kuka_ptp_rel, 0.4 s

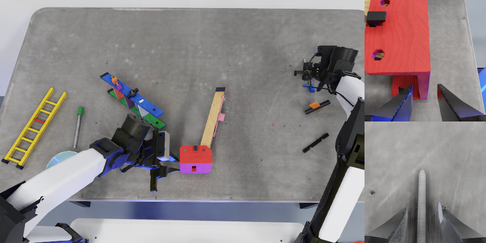R joints -15 136 100 -10 -12 -11, 594 -428 21, 68 2 -73, 3 -100 0, 29. L joints -34 85 45 -19 35 46, 219 38 86, 1 -71 -71, -100 -1 0, 23. Camera 13 15 839, 41 1 -91, 2 -100 0

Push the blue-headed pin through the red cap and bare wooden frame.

R: PTP_REL {A1 0.14, A2 1.43, A3 1.26, A4 0.17, A5 0.11, A6 0.12}
R: GRIP(27.8)
L: GRIP(23.5)
